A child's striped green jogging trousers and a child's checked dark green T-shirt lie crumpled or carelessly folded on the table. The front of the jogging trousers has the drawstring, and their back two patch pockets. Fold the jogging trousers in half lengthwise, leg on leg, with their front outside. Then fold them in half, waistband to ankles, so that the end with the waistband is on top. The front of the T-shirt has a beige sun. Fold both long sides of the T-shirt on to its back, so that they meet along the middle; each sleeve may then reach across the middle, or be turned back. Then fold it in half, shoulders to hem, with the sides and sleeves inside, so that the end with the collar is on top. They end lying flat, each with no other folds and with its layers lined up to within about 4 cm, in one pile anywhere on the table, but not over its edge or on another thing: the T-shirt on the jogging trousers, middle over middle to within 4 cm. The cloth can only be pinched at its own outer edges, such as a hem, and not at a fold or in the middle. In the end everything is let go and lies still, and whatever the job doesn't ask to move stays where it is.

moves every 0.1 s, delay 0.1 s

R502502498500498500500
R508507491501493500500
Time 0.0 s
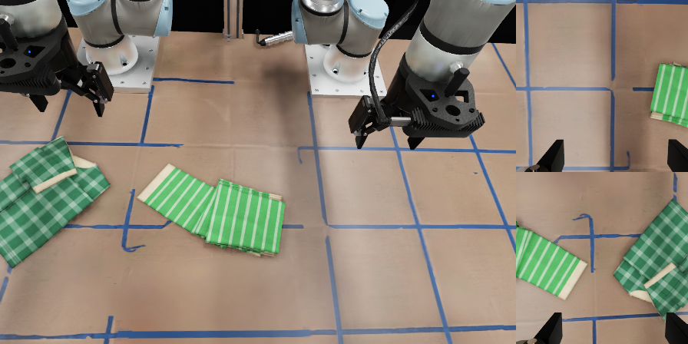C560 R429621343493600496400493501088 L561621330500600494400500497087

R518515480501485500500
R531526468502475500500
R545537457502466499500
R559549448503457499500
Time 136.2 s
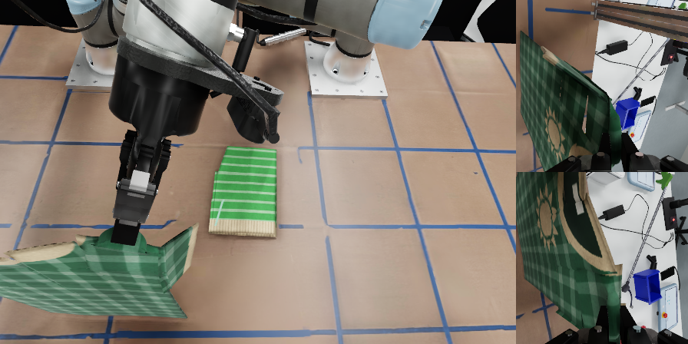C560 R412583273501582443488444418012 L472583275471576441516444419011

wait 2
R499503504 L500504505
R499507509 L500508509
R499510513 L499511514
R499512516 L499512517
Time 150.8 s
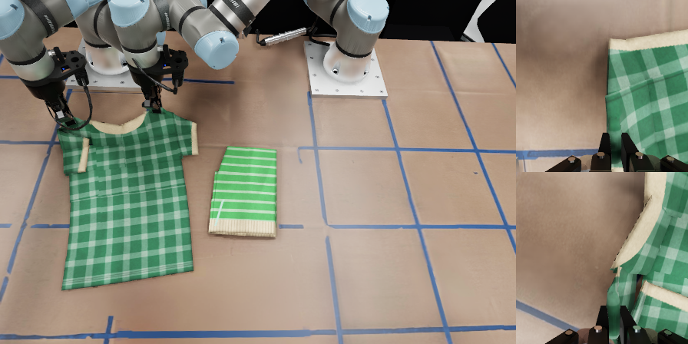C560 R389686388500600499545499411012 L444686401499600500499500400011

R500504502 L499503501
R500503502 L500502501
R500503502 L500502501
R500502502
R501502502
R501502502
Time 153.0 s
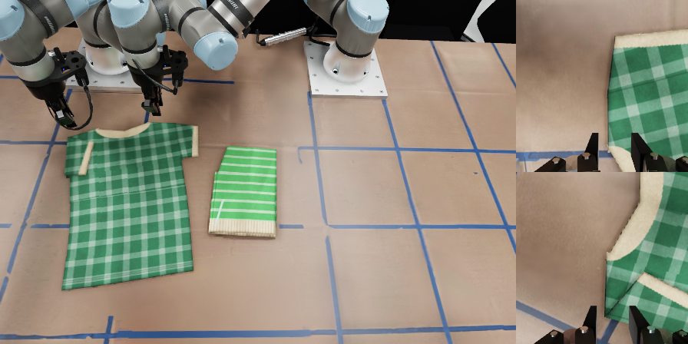C560 R389686388500600500546500411031 L444687401500600500499500400031

R500478500 L499477499
R500476500 L499475499
R500478500 L499477499
R500478499 L499477500
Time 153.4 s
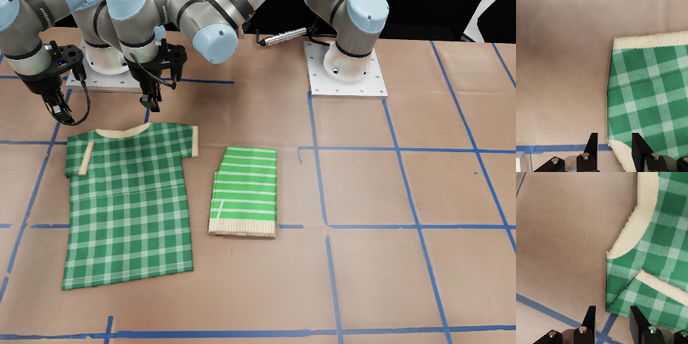C560 R390682388500600500546500411032 L444682401500600500499500400031

R499478499 L499477500
R499483499 L500482500
R499488499 L500486500
R500493500 L499491500
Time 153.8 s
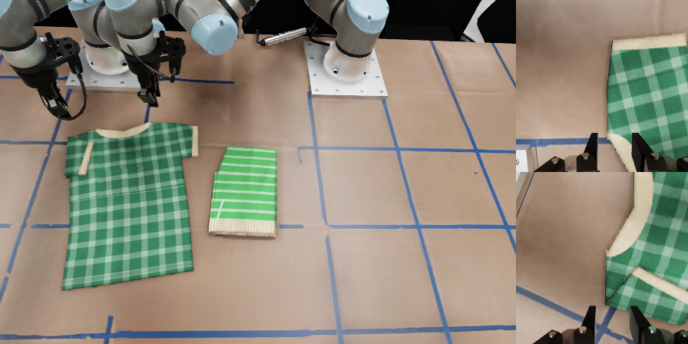C560 R390676388500600500546500411032 L444677401500600500499500400031

R500496500 L499495500
R500498500 L499497499
L499498500
L499498500
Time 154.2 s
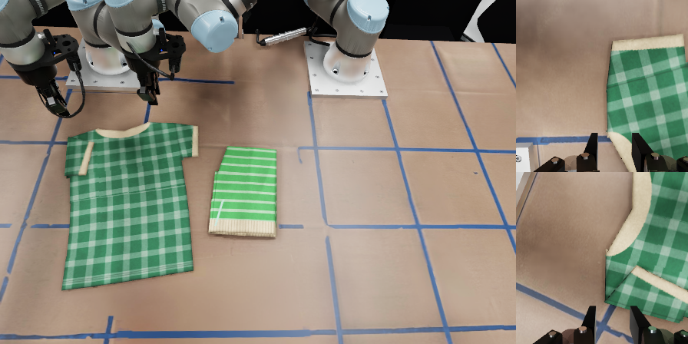C560 R390675388500600500546500411032 L444676401500600500499500400031

hold
hold
hold
hold
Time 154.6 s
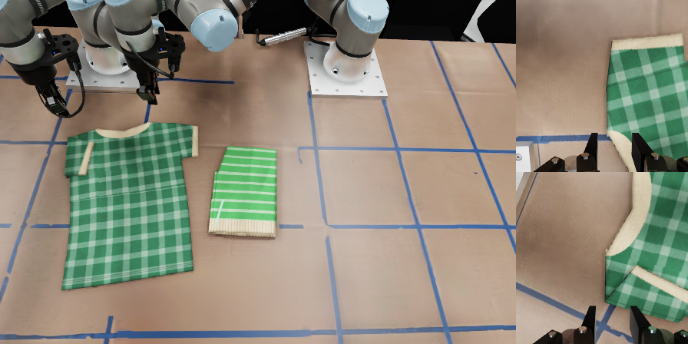C560 R389675388500600500546500411032 L443675401500600500499500400031

hold
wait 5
L505499495
L518496482
L539491464
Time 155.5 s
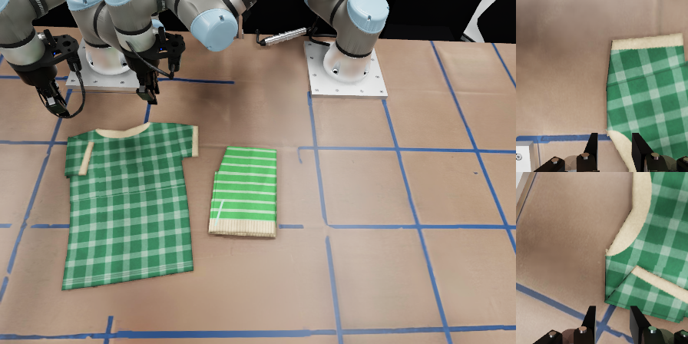C560 R389676388500600500546500411032 L444675401500600500499500400031

L566486444
L595482428
L582485440
L603483436
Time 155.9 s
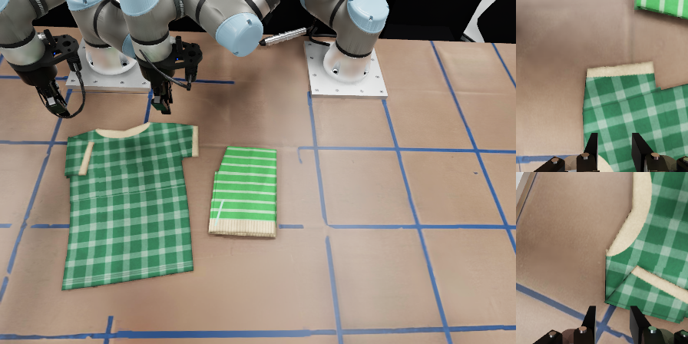C560 R390676388500600500546500411032 L457672389500600500499500400031

L623482436
L603486450
L625485452
L641487459
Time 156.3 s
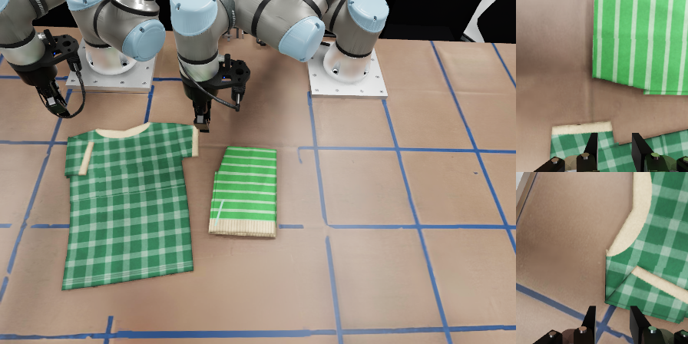C560 R390676388500600500546500411032 L482668374500600500499500400031

L616490471
L631491479
L638494490
L611497496
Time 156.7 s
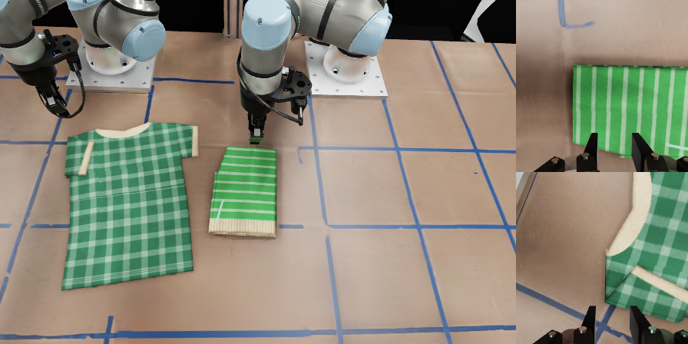C560 R390675388500600500546500411032 L516665365500600500499500400031

L618499506
L617502516
L618505525
L612508532
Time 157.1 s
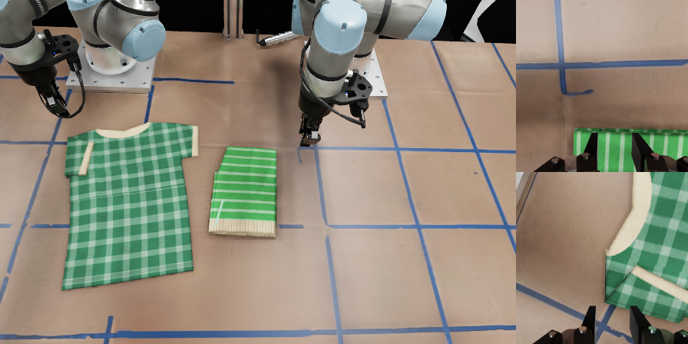C560 R390675388500600500546500411032 L545664366500600500499500400031

L597510535
L577510533
L555509527
L534506518
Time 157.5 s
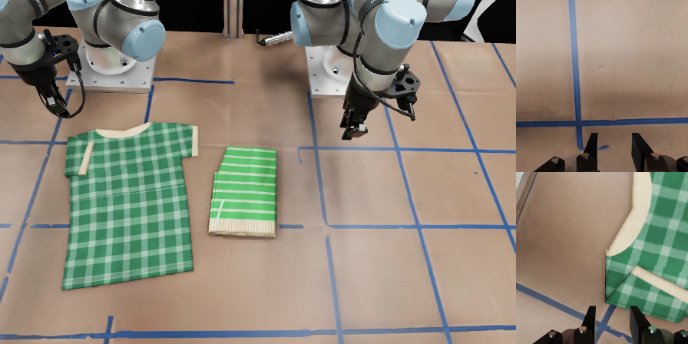C560 R390675388500600500546500411032 L568666374500600500499500400031

L519504511
L510503506
L505502503
L502501502
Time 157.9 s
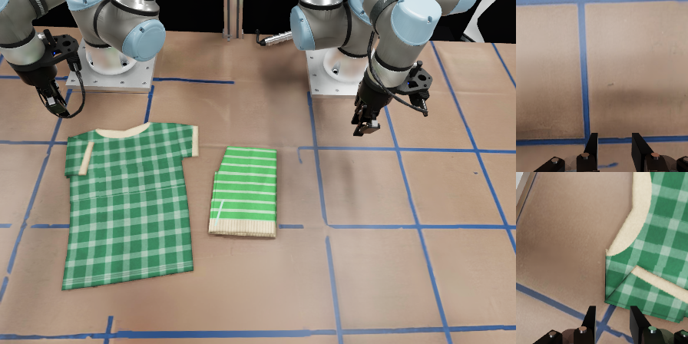C560 R390675388500600500546500411032 L572667376500600500499500400031

hold
hold
R500500499500497500500
R501501495500492500500
R503503490500483500500
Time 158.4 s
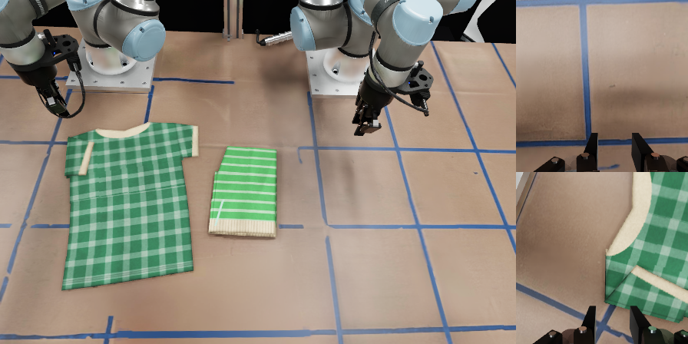C560 R389675388500600500546500411032 L573667377500600500499500400031

R506505483500472500500
R509507477500462500500
R512510472500454500500
R514512468500447500500
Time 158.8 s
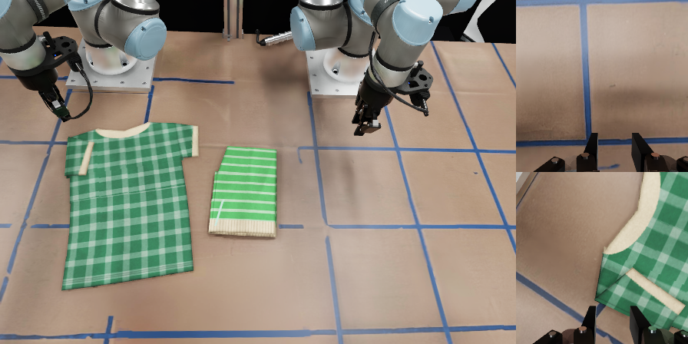C560 R391676385500600500563500422032 L573668377500600500499500400031

R517515466500444500500
R519516465500443500500
R520517467500445500500
R520517470500450500500
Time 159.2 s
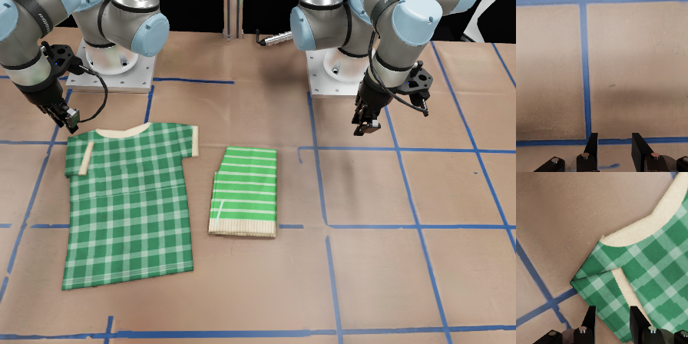C560 R394680377500600500590500457032 L572667376500600500499500400031

R518515475500457500500
R514512481500468500500
R509508488500479500500
R506505493500488500500
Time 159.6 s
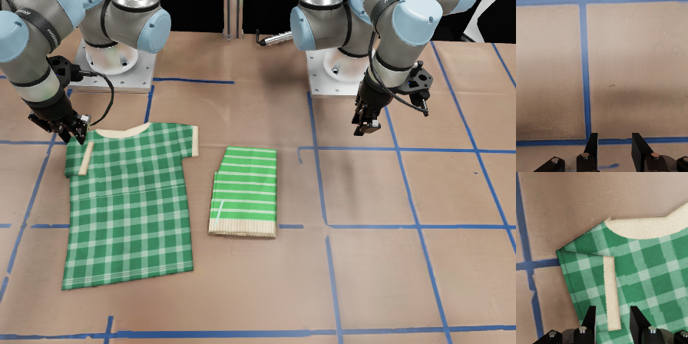C560 R399683370500600500600500495032 L572667376500600500499500400031

R503502496500494500500
R502501498500497500500
hold
hold
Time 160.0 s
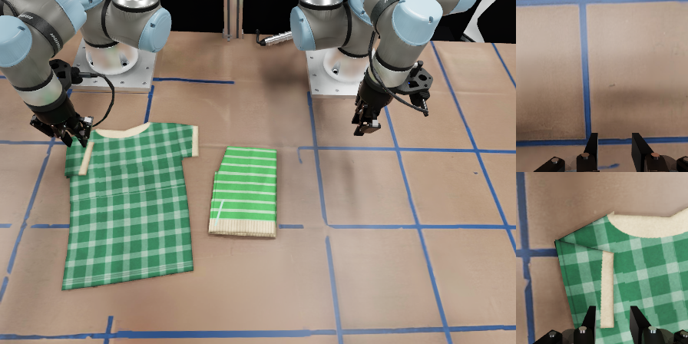C560 R400684369500600500600500500032 L572667376500600500499500400031

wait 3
R499506500
R499512500
R499518500
R500522501
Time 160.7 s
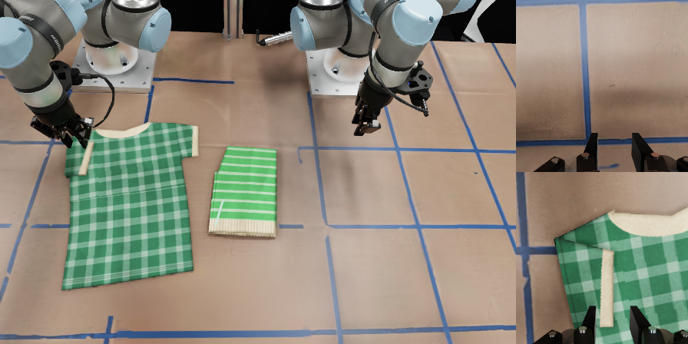C560 R400685369500600500600500501032 L573667376500600500499500400031

R500524501
R500520502
R500520502
R500520502
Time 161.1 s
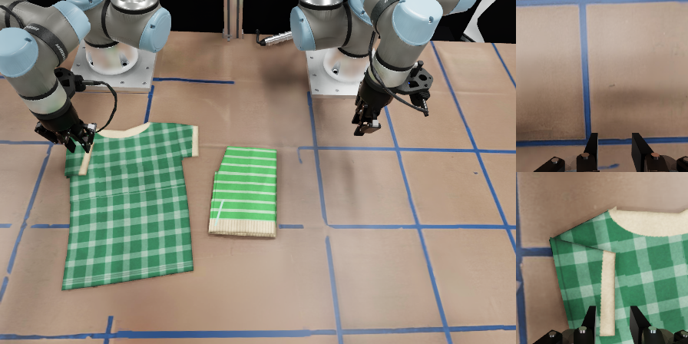C560 R400690369500600500600500501032 L573667376500600500499500400031

R500519501
R500519501
R500518501
R500516501
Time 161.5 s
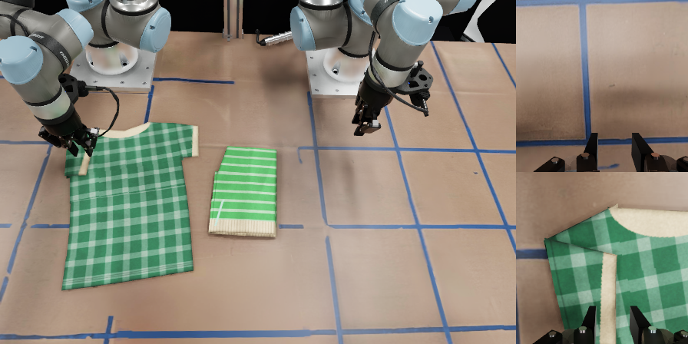C560 R400695369500600500600500501032 L573667376500600500499500400031

R500515502
R500513502
R500510502
R500507501500500500468
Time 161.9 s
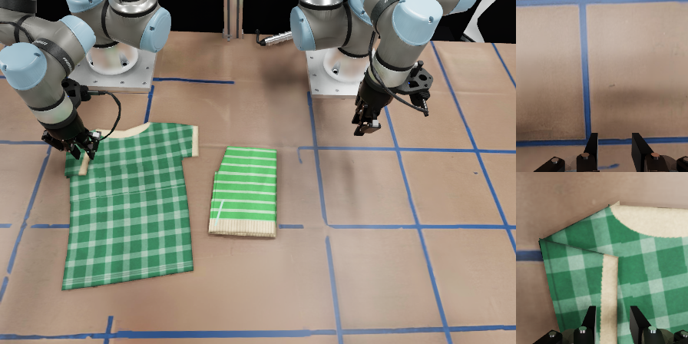C560 R400698369500600500600500501032 L573667376500600500499500400031

R500505501500500500468
R500503501500500500468
R500502501
R500501501500500500481
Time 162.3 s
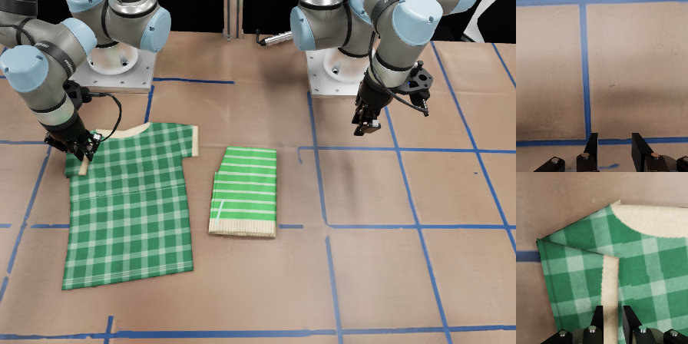C560 R400699369500600500600500501016 L573667376500600500499500400031

R500501501501500500488
R500500501501500500488
R500500501500500500488
hold
hold
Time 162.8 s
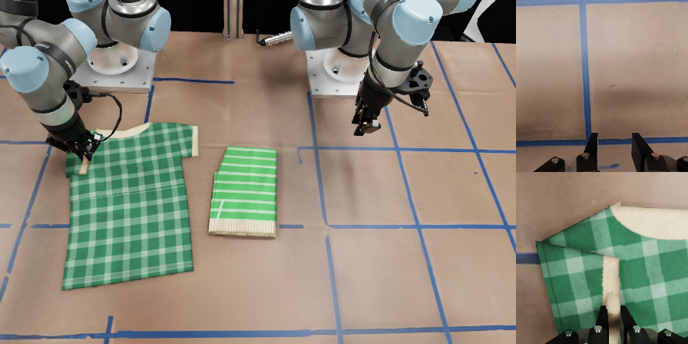C560 R400700369500600500600500501012 L573667376500600500499500400031

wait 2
R501494500
R502488500
R504483501
R504480500
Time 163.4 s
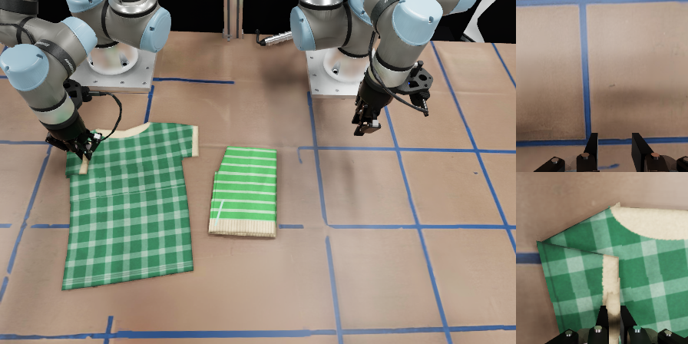C560 R400698369500600500600500501012 L573667376500600500499500400031

R504484500
R503489500
R502494500
R501497500
